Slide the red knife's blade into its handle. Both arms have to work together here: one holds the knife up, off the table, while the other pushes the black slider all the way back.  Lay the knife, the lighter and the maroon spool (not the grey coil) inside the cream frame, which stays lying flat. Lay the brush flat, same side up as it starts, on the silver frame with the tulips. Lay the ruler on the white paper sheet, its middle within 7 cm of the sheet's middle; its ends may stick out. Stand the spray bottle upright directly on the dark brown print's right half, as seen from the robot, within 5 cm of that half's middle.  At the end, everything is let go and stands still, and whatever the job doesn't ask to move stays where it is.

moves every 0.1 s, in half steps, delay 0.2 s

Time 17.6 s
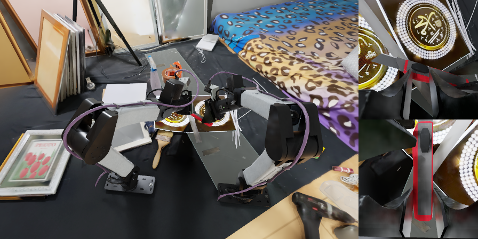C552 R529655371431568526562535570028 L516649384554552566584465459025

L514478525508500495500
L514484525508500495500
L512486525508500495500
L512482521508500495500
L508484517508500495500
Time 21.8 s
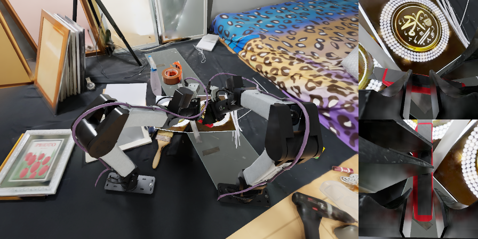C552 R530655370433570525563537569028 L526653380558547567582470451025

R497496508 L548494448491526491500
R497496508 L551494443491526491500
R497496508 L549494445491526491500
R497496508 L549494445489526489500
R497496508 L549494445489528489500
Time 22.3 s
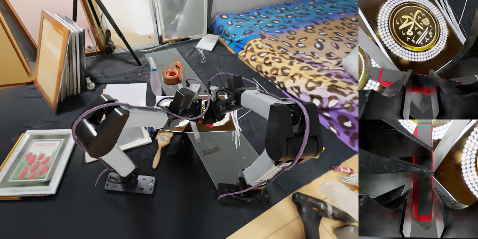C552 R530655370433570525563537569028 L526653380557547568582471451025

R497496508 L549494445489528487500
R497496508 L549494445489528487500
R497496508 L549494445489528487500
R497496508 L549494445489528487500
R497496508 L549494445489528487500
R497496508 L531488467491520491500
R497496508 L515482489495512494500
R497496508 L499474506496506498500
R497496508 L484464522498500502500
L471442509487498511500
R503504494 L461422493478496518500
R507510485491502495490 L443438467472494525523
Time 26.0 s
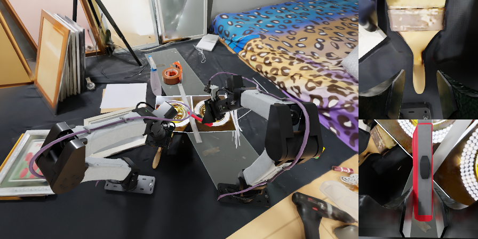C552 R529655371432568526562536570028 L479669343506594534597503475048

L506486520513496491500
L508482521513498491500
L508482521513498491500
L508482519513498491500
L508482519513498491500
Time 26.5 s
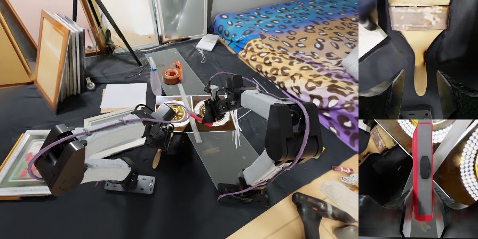C552 R529655371432568526562536570028 L479671343506593535597503476048

L508484517509498493500
L505490512506498495500
L503494508
L503494506
L502496504
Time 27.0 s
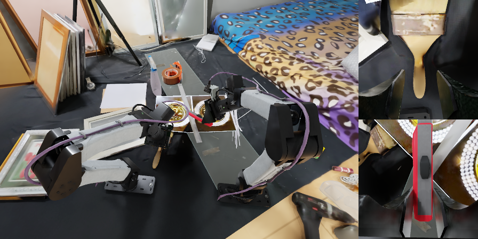C552 R529655371432568526562536570028 L479669345509591539597500477048

L502496502
L502496502
L502496502
L502496502
L502496502
L502496502
L502496502
L502496502
L502496502
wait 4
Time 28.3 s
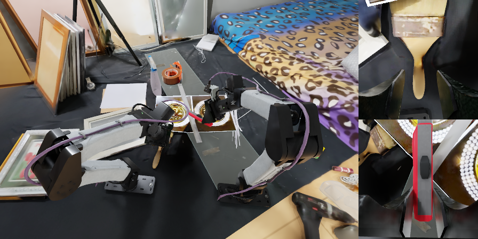C552 R529655371432568526562536570028 L480668346510591540597500477048

L496516496
L493530495
L491536493
L489544489
L489542491
L491538493
L491532495
L493532495
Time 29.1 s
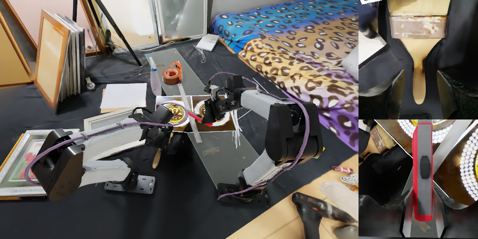C552 R529655371432568526562536570028 L479673345510591541597499477048

L493534493
L491538491
L489540489494500505500
L491534489494500505500
L491528489496500504500
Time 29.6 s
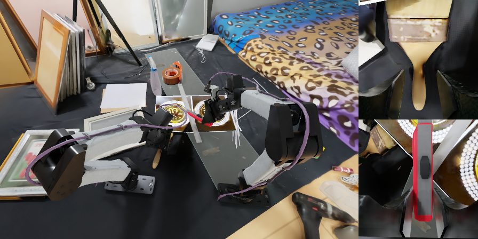C552 R529655371432568526562536570028 L479675346511590542597499478048

L491524489496500504500
L489524487494500505500
L489524487494500505500
L489524487494500505500
L491520489494500505500
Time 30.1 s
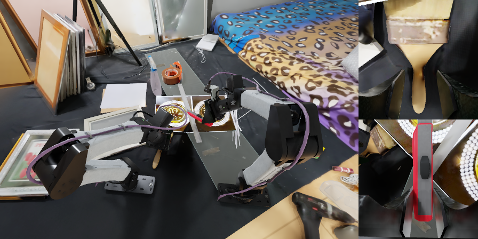C552 R529655371432568526562536570028 L479676346511590542597498478048

L495510494
L498504498
hold
hold
hold
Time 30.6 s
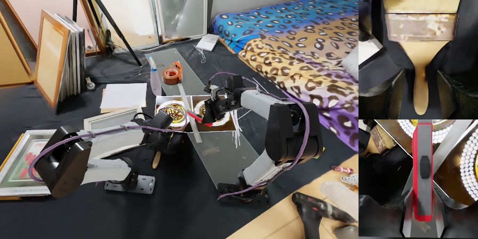C552 R529655371432568526562536570028 L478678345510591540597500478048

hold
hold
L500500500500500500460
L500500500500500500460
L500500500500500500468
L500500500500500500480
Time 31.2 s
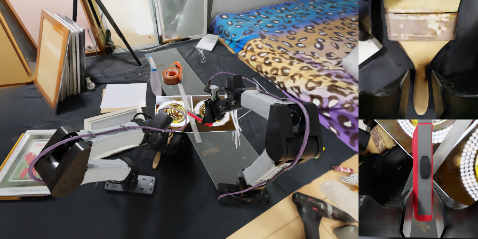C552 R529655371432568526562536570028 L478678345510591540597500478020

L500500500500500500480
L500500500500500500480
L498488482490500503490
L495476464482500506490
L495462448472500506490
L496454438468498507490
L498450430464498505490
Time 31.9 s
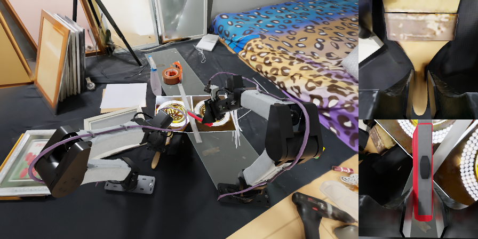C552 R529655371432568526562536570028 L477677343506593537598502478020

L499450426462498503490
L499462440470498501490
L500474454478498500490
L503484468486500499490
L508484477490500497490
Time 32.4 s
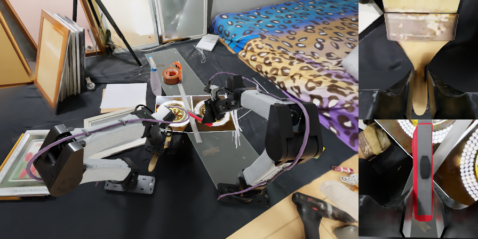C552 R529655371432568526562536570028 L476671335502597523598503479020

L511484485493500495490
L511484487493500495490
L511486491495500494490
L507490493
L504494496
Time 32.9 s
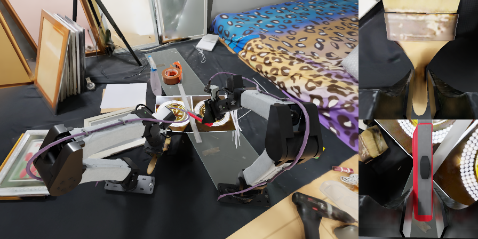C552 R529655371432568526562536570028 L476670333503598519598501478020

hold
hold
hold
hold
hold
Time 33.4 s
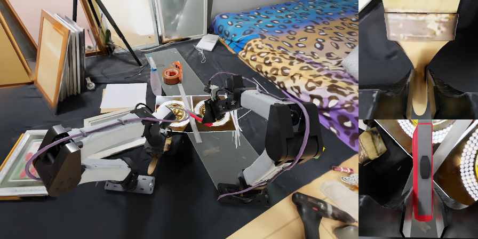C552 R529655371432568526562536570028 L477669332504598518598500479020

L500480502518500496490
L500458502534500493490
L496444504545498492490
L485442511550494496490
L464452529538484503490
L450460545529478505490
L433468562519474508490
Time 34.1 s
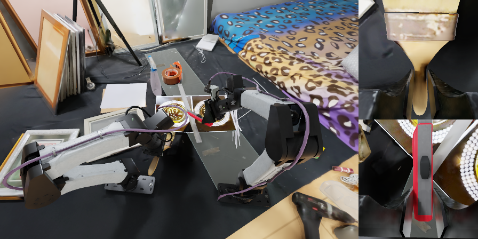C552 R529655371432568526562536570028 L479659330516591538596495472020

L426472571513478509490
L430476569507486509490
L435476562503494508490
L441476561502500504490
L441478563502500504490
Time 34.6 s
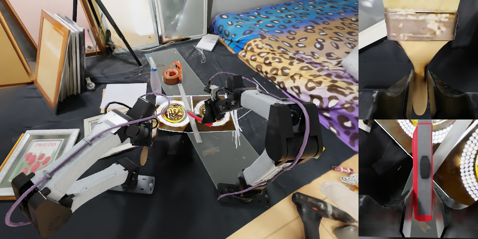C552 R529655371432568526562536570028 L464653341504588547600498496020

L463484554504506502490
R472500499502498498490 L458484550506506501490
R444500497506496497490 L444484547508502499490
R421500497508496495490 L424482549508492499490
R444500503508502495490 L446486545508500501490
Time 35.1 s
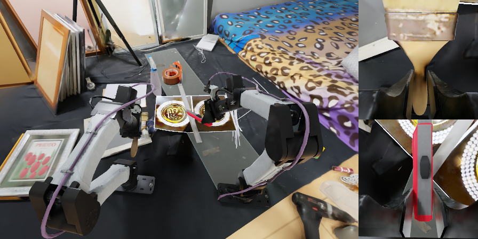C552 R526655370431568524560536572028 L453650347499590543600499505020

R447498513510506495490 L445490537508502501490
R441500515511508493490 L434494528508500501490
R423500515513506493490 L412492524508492503490
R439500514511506493490 L432492524510500503490
R443502519511510493490 L436496520510504503490
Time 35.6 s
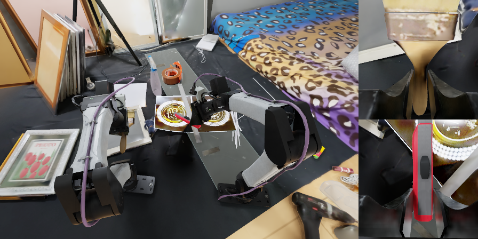C552 R510655367430568523556532577028 L439649348495591541598498517020

R438504524511512493490 L429498512510502503490
R422506525513510493490 L410500504509496505490
R434506526512508495490 L429498510509502505490
R435504536512510495490 L428500508509502505490
R427498539514510495490 L422502505509502505490
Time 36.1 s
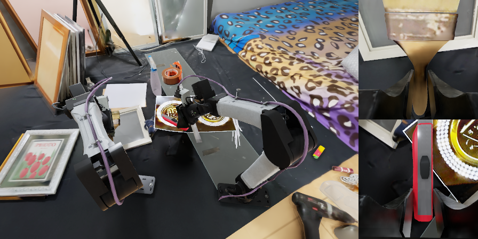C552 R497655363431569523554528580028 L425650346492592539597497526020

R411496538518510494490 L405504498509496505490
R426498531516508497490 L424502505509500507490
R431500532516510497490 L424502505509500507490
R427500537516510497490 L418502501509498507490
R409498538518510496490 L401504493507492507490
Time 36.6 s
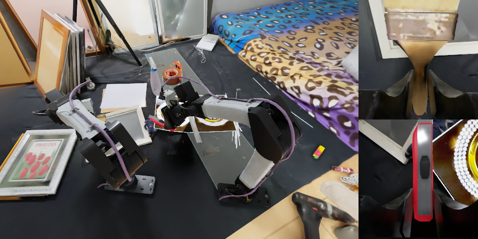C552 R484655363432569524553523582028 L414650343490592539595497531020

R422498531516508497490 L419504497507496507490
R424498531516510497490 L419506497507498507490
R423500533516510497490 L415506496507496507490
R409502532516510497490 L399508489507492507490
R426504525514508497490 L419508493507496507490
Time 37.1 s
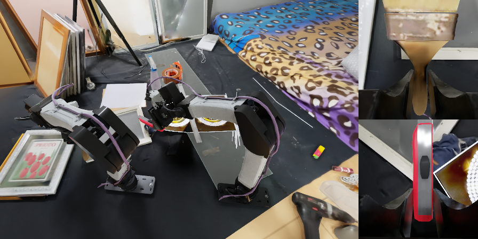C552 R470655364433569527552518583028 L400651339487592538592497540020

R428506525514508497490 L417506493507496507490
R424506527514510495490 L413506492505494506490
R408506526516510495490 L398508485505490506490
R429512518511510493490 L419512487505494506490
R437520514509510491490 L420512485505494506490
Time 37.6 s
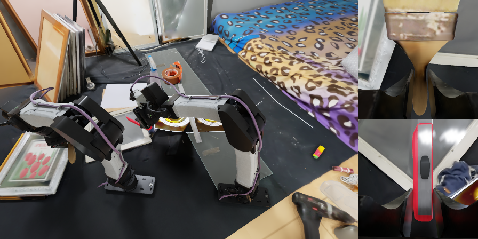C552 R453653364431566530549513586028 L385652336484592536588497548020

R435524518509510489490 L416512485505494506490
R419524519511510489490 L400514481505492506490
R437526514509510489490 L420516485505494506490
R441536509509508489490 L422520483503494506490
R439542514509510487490 L418522483502492504490
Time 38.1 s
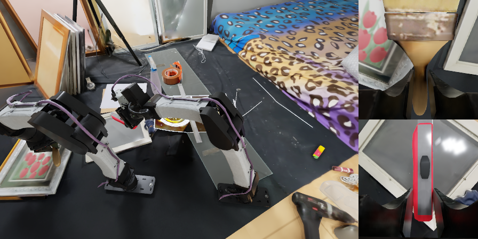C552 R438653363431565531547508588028 L371653332480592535584498554020

R423546517513508489490 L400526477502488504490
R443544513511508489490 L420526479502490504490
R455562508509510489490 L430540480502492504490
R465572513507510489490 L436546484502494504490
R462576520507512491490 L428550486502494504490
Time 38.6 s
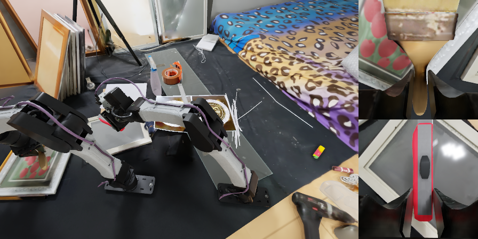C552 R425656361432566532546504589028 L358656329478592533580498559020

R472566519505512491490 L441542487502496504490
R477558516505512493490 L453540490503498506490
R481548516508510495490 L461538491503498506490
R481546516508510497490 L463538491503500506490
R483548516508510497490 L469544491
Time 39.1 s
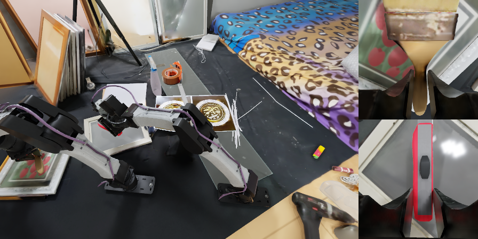C552 R421665362434568532546503589028 L351661328477592533579498561020

R484546518508510499490 L473542490
R484538518508510501490 L475540492
R484536520508510501490 L481542492
R486540519508510501490 L487548491
R487546517508510501490 L491552491
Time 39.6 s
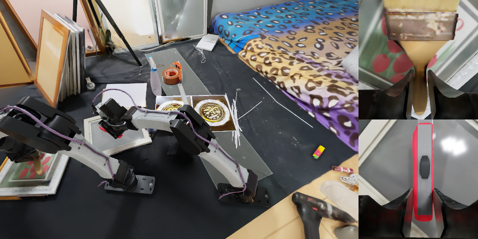C552 R420669362435569532546503589028 L348664328476591533579499561020

R487546517508510499490 L495550490
R491544517508510499490 L495546490
R493542515506510497490 L495540490
R493540515506510497490 L495538490
R493540515506510497490 L497538490
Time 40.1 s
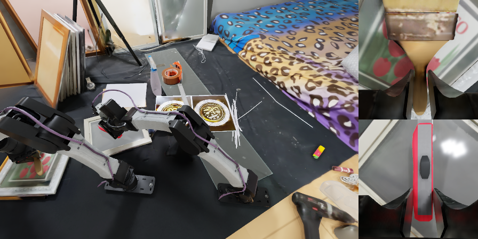C552 R419670362434568532546503589028 L348666328475591533579500561020

R493540515506510497490 L497538490
R495532512506510497490 L499532492
R495512510506506499490 L498518496
R499502508 L496504502
R501502506
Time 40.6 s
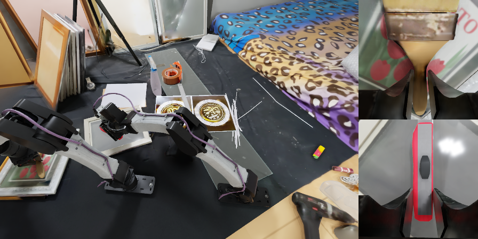C552 R419675363436567536549500587028 L347670326476591533579499562021

R500502504
hold
hold
R504502500
R504502500
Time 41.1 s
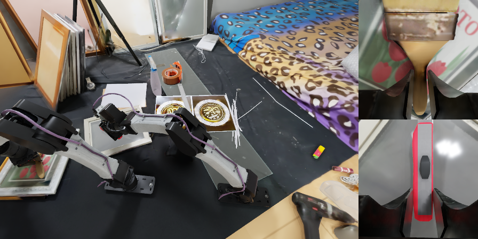C552 R418675364436567538550499587028 L347671327475591534579499561021

R504502500
R504502500
R504502498
R504502498
R502502498
R502502498
R502502498
R502502498
R502502498
R502502498
hold
R502502498498500500518 L502500500500498498522
R502502498498500498518 L502500500500500498522
R502502498500500498517 L502500500500500500520
R504502500
R504502500
R504502500
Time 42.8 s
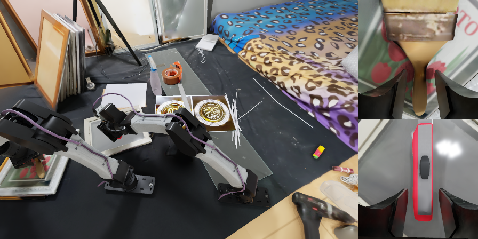C552 R418675364436567538550499587045 L347671327476591534579498561042

hold
R502458498 L502462498
R502414500 L502424498
R522376498500508500500 L498386498
R542350498500514504500 L492358499
R572368496500524504500 L500388498
R586374498503530508500 L512426497
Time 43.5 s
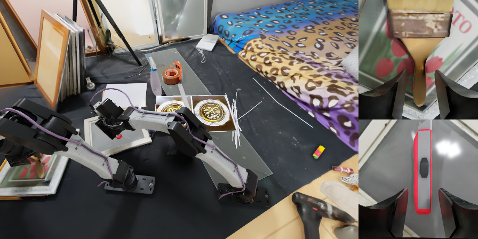C552 R420667363439570537551499586045 L345661327476591534579498561042

R590392500505534510500 L520458496
R561420505505528510500 L512466497
R563438508505526510500 L504464498
R573448510505526510500 L498464498501498508500
R591448508505528510500 L492468499501498508500
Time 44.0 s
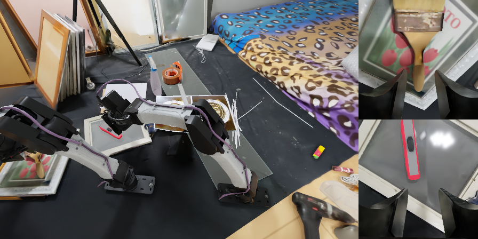C552 R434655360445571544561499579045 L348656327479592534579496561042

R562428519510524517500 L492480501
R556420523512526523500 L494496501
R560428521514526523500 L500506498
R578442515512528519500 L500508498
R556442517512524519500 L500508498
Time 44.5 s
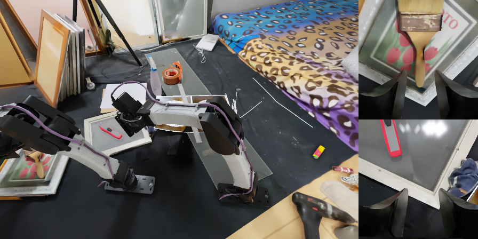C552 R451656358454575548570498571045 L346651327475590534579499561042

R556440519512524521500 L500508500
R562444519514526521500 L500508500
R580450515512530519500 L500506498
R560446519514526519500 L500506498
R558446519514526519500 L502506498
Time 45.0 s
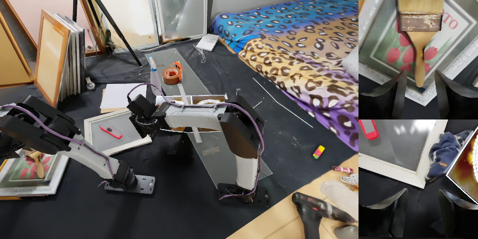C552 R467656357460575553578497563045 L346651327475590534579499561042

R564452516514526519500 L502506498
R581458513512530517500 L502506498
R564456516512526517500 L502506498
R562454517514526517500 L502506498
R572462514511526515500 L502506498
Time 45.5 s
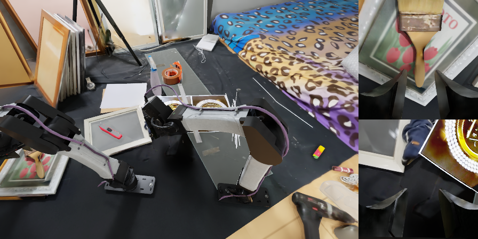C552 R481654357466574558585497552045 L346651327475590534579499561042

R587468510511528513500 L502506500
R570464514511526513500 L502506498
R569466510511526511500 L502506500
R577474505509526509500 L502506500
R599482501507528505500 L502504500
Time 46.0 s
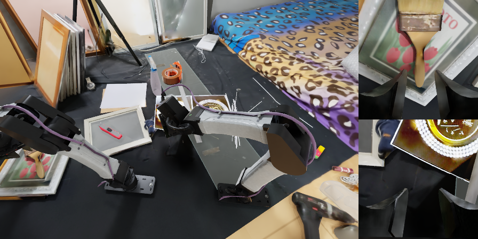C552 R493652357471572564591499542045 L347651327475590534579499561042

R581480503507524505500 L500504498
R581480503507524505500
R586486500506526503500
R604492497506528503500
R582488499506524503500
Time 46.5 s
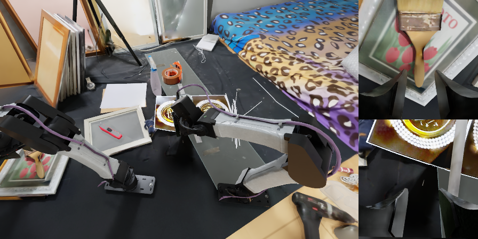C552 R508651357479571567595500530045 L347651327475591534579499561042

R580488497506524503500
R584490496506524501500
R602494493504528502500
R584492494506522501500
R580494495504522502500
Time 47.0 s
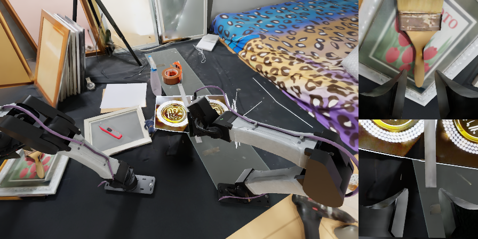C552 R524651356488571569599501517045 L347651327475591534579499561042

R584498492504520500500
R597500489502524500500
R573498487502516500500
R569500486502512500500
R575504485502512498500
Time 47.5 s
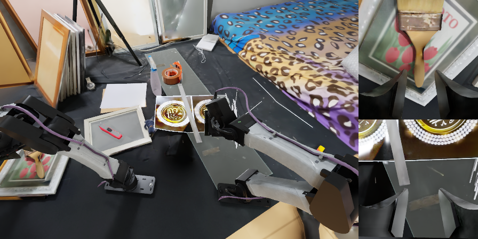C552 R540650356500570571600502499045 L347652327475591534579498562042

R591506486502516498500
R567500488502510500500
R563500486502508500500
R567504486500508500500
R583506485500512498500
